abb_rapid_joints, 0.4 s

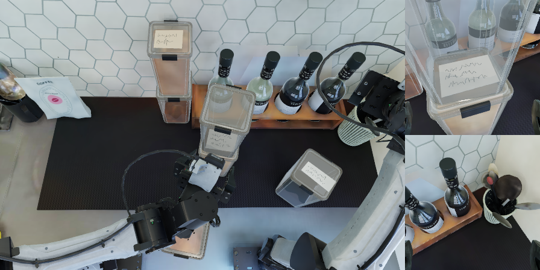R joints -30 84 120 -76 0 0, 297 -400 423, 66 -38 -64, -50 -87 0, 98. L joints -71 68 43 -1 -42 -18, 221 -59 231, 85 -41 -33, -44 -90 -1, 98. Camera 5 -6 881, 41 -4 -91, -1 -100 4
T_ROB_R: MoveAbsJ [-30.0,84.5,119.9,-75.7,0.0,0.0], vmax, fine, tool0;
T_ROB_R: g_MoveTo 98.2;
T_ROB_L: MoveAbsJ [-70.7,67.7,42.5,-1.4,-41.8,-17.9], vmax, fine, tool0;
T_ROB_L: g_MoveTo 98.2;

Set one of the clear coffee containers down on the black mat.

T_ROB_L: MoveAbsJ [-65.5,73.2,44.4,3.8,-38.1,-15.9], vmax, fine, tool0;
